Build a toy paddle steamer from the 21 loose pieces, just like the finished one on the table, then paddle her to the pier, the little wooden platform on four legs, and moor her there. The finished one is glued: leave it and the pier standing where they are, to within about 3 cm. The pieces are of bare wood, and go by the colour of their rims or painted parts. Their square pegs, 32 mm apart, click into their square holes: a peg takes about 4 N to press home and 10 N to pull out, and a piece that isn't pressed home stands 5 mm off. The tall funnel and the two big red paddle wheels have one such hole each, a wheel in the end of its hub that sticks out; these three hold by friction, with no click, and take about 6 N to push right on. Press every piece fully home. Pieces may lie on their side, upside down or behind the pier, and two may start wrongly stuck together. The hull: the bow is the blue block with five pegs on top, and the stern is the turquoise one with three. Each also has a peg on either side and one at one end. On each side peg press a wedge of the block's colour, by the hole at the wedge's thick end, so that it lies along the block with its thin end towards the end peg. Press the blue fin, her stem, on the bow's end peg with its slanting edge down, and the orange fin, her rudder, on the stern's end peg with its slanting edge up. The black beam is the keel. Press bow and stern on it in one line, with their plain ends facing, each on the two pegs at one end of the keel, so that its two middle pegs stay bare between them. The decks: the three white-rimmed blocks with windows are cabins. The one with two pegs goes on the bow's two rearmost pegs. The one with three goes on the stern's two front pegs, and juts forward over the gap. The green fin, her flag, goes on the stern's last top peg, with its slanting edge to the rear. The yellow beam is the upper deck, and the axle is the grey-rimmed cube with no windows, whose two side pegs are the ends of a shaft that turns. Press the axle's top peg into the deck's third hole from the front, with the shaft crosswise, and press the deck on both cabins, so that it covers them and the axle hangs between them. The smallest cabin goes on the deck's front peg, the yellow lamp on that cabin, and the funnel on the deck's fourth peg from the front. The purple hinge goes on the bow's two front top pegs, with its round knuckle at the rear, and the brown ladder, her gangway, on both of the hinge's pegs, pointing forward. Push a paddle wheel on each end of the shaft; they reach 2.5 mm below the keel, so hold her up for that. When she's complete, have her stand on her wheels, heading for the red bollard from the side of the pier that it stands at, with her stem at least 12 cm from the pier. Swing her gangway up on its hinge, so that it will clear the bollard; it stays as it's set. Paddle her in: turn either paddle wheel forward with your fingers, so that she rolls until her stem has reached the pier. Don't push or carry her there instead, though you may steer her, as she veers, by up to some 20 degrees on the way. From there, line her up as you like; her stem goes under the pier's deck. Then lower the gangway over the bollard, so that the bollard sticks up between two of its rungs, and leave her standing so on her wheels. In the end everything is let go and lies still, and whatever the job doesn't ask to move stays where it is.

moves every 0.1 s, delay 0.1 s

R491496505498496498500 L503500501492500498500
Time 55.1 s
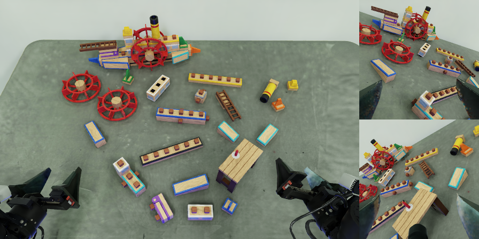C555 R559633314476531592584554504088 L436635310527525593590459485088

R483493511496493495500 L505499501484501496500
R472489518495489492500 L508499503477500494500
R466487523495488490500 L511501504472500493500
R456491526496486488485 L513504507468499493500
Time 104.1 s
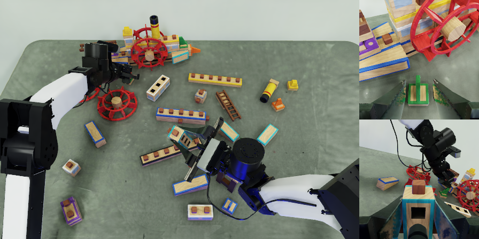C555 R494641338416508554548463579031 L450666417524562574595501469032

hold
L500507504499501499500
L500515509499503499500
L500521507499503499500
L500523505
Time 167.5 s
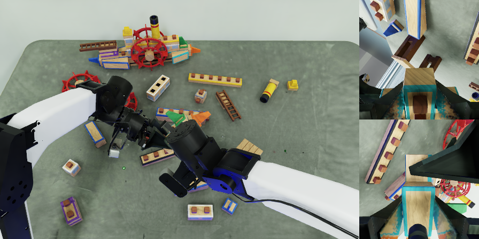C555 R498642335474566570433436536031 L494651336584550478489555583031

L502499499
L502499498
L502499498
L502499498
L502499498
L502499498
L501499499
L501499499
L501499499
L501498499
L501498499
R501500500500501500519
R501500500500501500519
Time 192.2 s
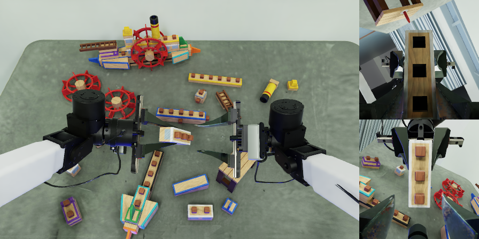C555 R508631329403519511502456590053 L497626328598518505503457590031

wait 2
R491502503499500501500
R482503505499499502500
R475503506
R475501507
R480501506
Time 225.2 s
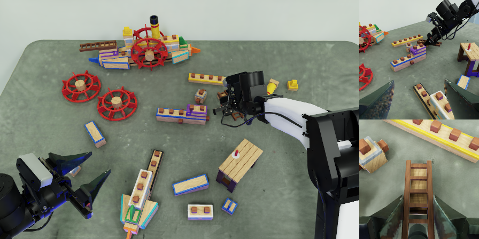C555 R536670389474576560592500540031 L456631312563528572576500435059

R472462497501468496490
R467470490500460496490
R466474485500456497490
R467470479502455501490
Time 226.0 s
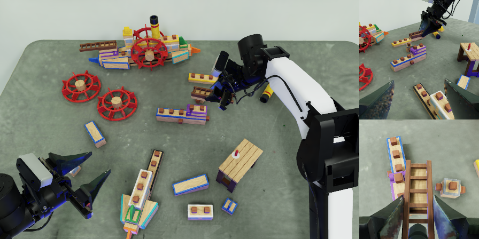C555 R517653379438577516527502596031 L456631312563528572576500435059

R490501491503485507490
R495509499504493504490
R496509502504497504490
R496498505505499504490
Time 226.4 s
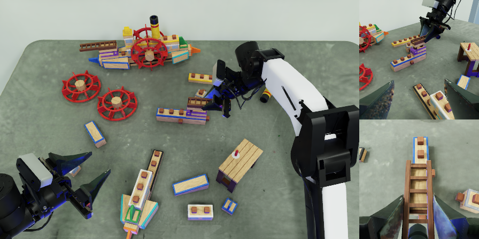C555 R514658374431572504510505599031 L456631312563528572576500435059

R498493506505499502490
R499493506505500500490
R499493505505500500490
R499493505504500500490
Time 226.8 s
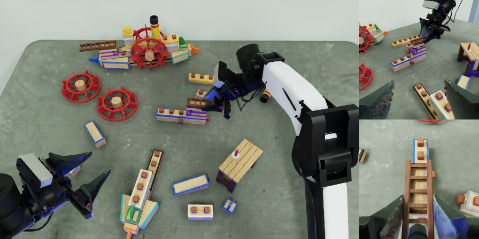C555 R514658374430571504510504599031 L456631312563528572576500435059

R499493505504500500490
R499494504503500500490
R499494503
R499494502
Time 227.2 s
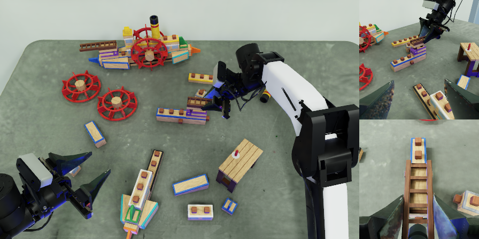C555 R514658375431572506510502599031 L456631312563528572576500435059

R499495501
R499496500
R499497500
R499497500
R499497500
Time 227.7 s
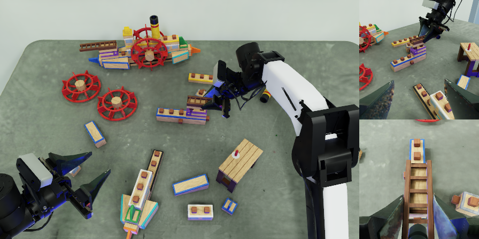C555 R514658375431572506510501599031 L456631312563528572576500435059

R499498500
hold
hold
hold
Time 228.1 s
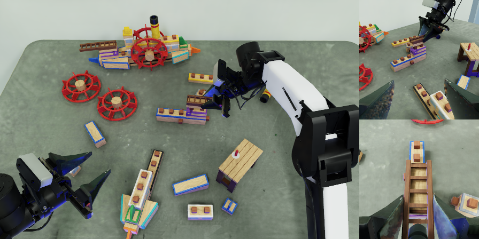C555 R514657375430571506510501599031 L456631312563528572576500435059

hold
R500501498501499499490
R500501496502499498490
R500503498
R501505501
R502505502
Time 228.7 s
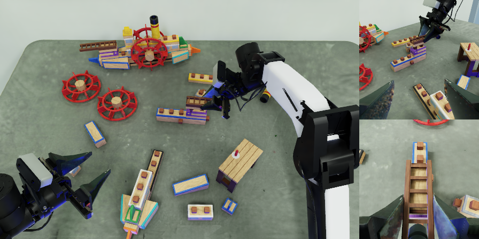C555 R513657374430571506509500600031 L456631312563528572576500435059

R502504501
R502503502
R502503502
R502502502
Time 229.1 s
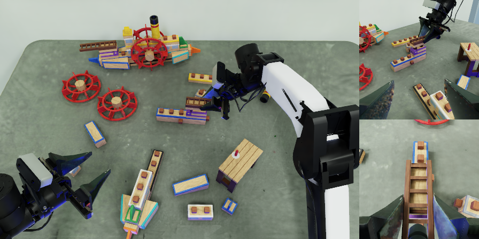C555 R513658374430572506509499600031 L456631312563528572576500435059

R501502501
hold
hold
hold
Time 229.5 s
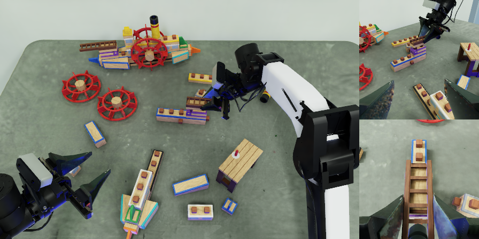C555 R514658374431572507509499600031 L456631312563528572576500435059

hold
R501502500
R502503501
R501503501
R501504501
R501505500
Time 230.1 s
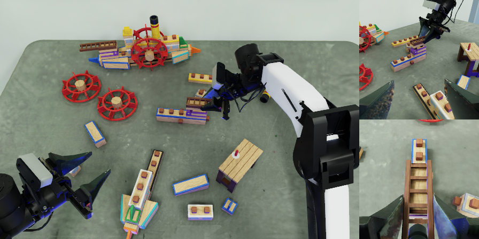C555 R514658374431572507509499600031 L456631312563528572576500435059

R501506500
R503511499498501498490
R505516497496501496490
R508525495494501494490
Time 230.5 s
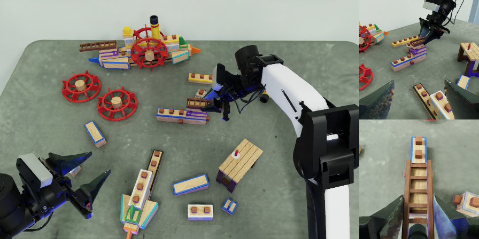C555 R514660375432573507509499600031 L456631312563528573576500435059

R512532492492502491490
R513535492492502490490
R514538491492503489490
R514536491492502489490
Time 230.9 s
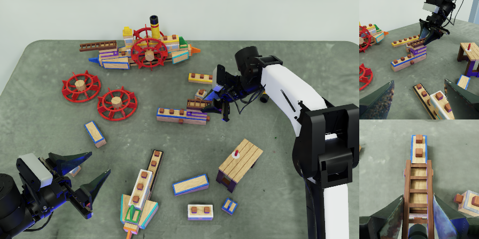C555 R514661374431572506509500600031 L456631312563528573576500435059

R514533492493502489490
R507514497497501495490
R499496502502500501490
R499498501
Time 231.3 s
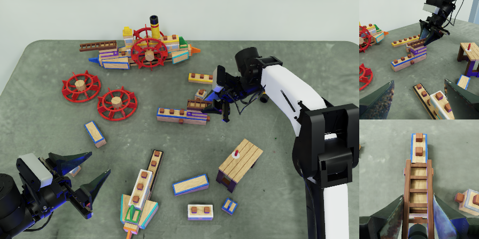C555 R514661374431572506509500600031 L456631312563528573576500435059

hold
hold
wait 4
R504488500
R507475499500500499490
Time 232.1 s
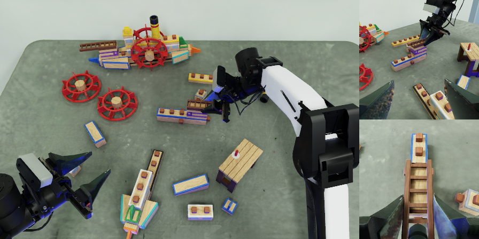C555 R515661374432573507509500600031 L456631312563528573576500435059

R523472496500498499490
R538477493500496499490
R556487488499495500490
R562492483499493501490
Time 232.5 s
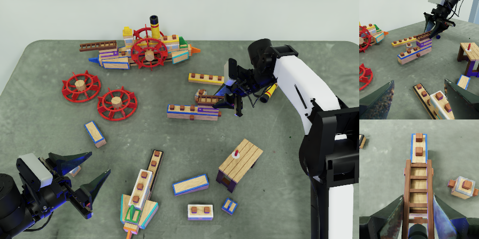C555 R528655374435576505507499600031 L456631312563528573576500435059

R559493478499492504490
R554491477500492506490
R538496479500494507490
R525501482500495507490
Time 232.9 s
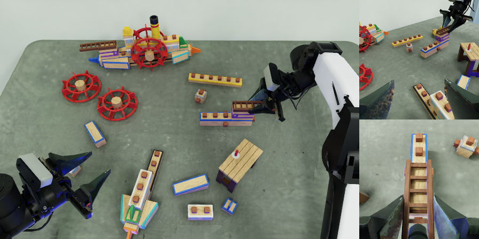C555 R552655368434575501501500600031 L456631312563528573576500435059

R509506489500496506490
R499507494500498506490
R496508497500499505490
R495507499500500504490
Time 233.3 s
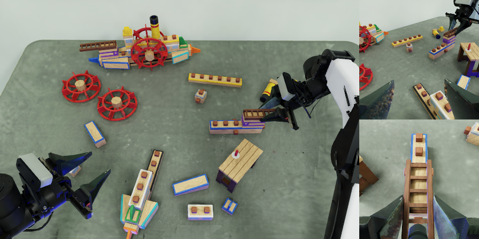C555 R556660365433574499498500600031 L456631312563528573576500435059

R495501500500500504490
R496498499500500503490
R497497499
R497498499
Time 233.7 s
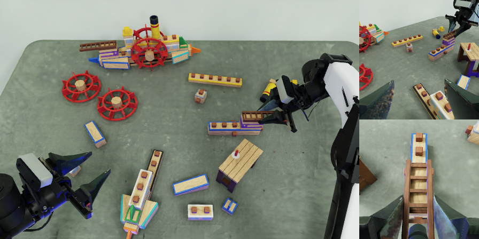C555 R555661365432573499498499600031 L456631312563528573576500435059

R497497499
R497497499
R498497499
R498498499
R498498499
R498498499
R499498499
R499498499
R499498500
R499498500
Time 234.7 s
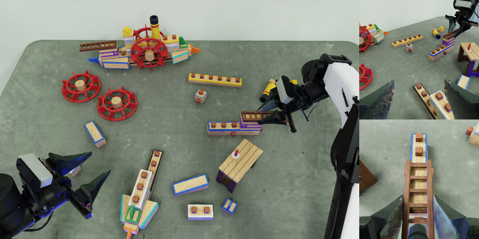C555 R554661365431572498497500600031 L456631312563528573576500435059

hold
hold
hold
R500500500500500501527
R500500500500500501527
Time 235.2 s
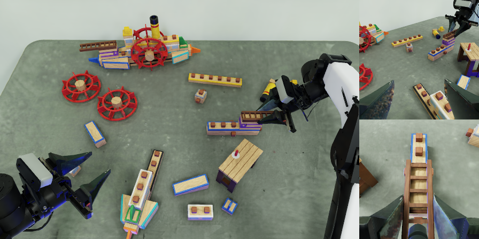C555 R554661365430572498497499600034 L456631312563528573576500435059

R501501500500500500522
R503504499500500497505
R503504499
R503503500
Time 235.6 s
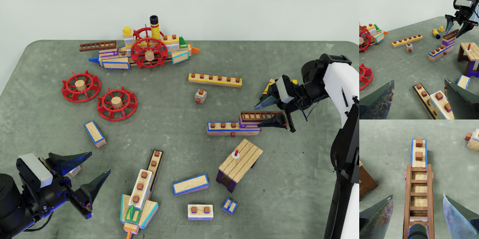C555 R554660365429571499497499600056 L456631312563528573576500435059

R502501501
R505486502
R508471502
R509460503503500499500
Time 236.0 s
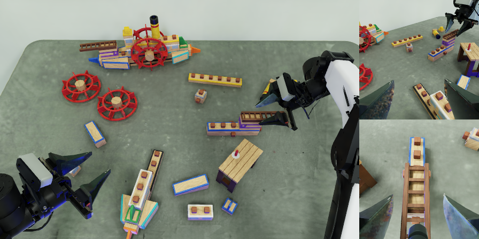C555 R555654367431572501497496600056 L456631312563528573576500435059

R507458503504500498500
R494471505503499491500
R483484505501498485500
R465509502495499474500
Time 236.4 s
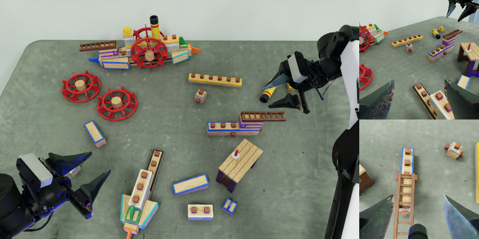C555 R555641370439579506495488599056 L456631312563528573576500435059

R455526499490502467500
R451532499493506461500
R453530499499509459500
R461526498504510464500
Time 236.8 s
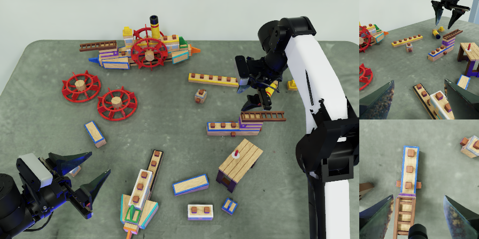C555 R535649369480598502492496600056 L456631312563528573576500435059

R468527497505510469500
R485533496500508478500
R497539493495505485500
R505534493494504492500
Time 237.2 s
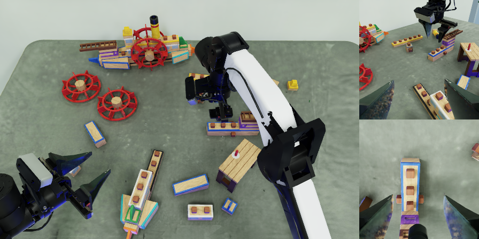C555 R525658366509599505496495600056 L456631312563528573576500435059

R504526496496502496500
R501514501
R499506502
R499503502
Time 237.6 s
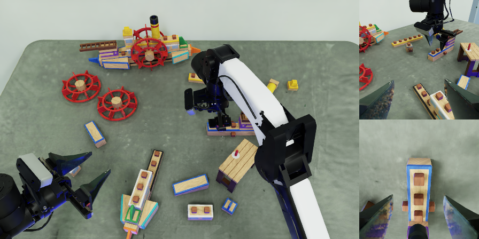C555 R527666364515599499497501600056 L456631312563528573576500435059

R500502501
R500502501
R499502501
hold
R500502500
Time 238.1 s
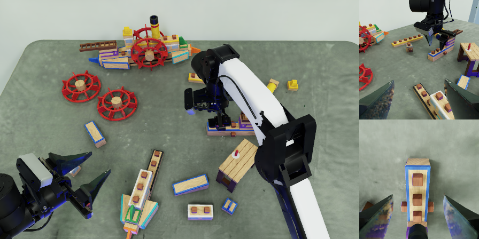C555 R527666365514599500498500600056 L456631312563528573576500435059

R501503500
R500501500
hold
hold
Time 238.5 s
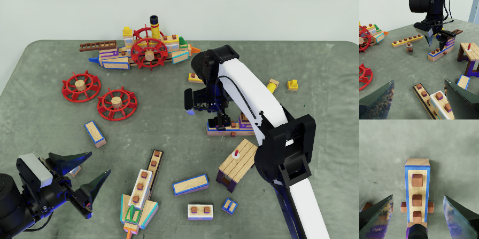C555 R527667365515599500498500600056 L456631312563528573576500435059

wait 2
R501510499
R502519498
R501522500
R500519504
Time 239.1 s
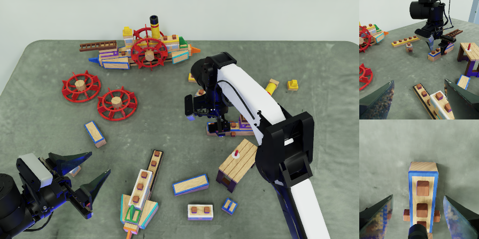C555 R528674363516599497498503600056 L456631312563528573576500435059

R499513505
R500509504
R500502503502500500460
R500498503501500500460
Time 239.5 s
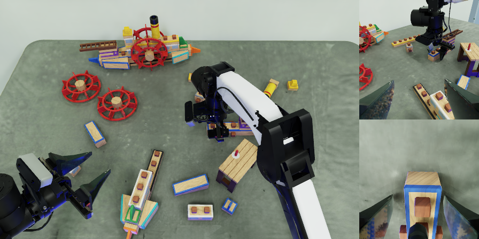C555 R528679364516599499498501600044 L456631312563528573576500435059

R500498500500500500460
R500499499500500500470
R500498499500500500469
R500498499500500500469
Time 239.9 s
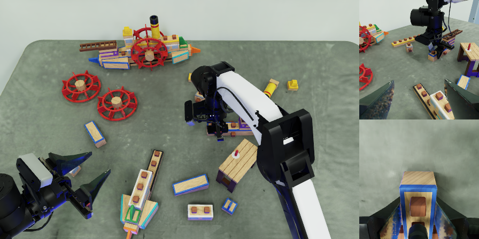C555 R528679364516599499498501600031 L456631312563528573576500435059

hold
hold
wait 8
R498486501500499501490 L497498508491496499500
R497473502500498502490 L495497516482493498500
